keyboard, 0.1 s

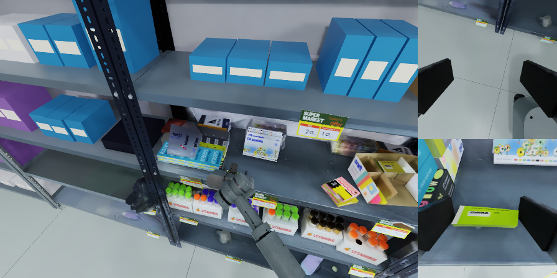R 92 659 523, 22 60 77, 96 0 -27, 83. L -398 958 170, 1 90 43, 100 1 -4, 88. Base. Camera 679, -2 67 75, 100 2 0

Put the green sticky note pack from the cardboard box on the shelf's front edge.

R> z5
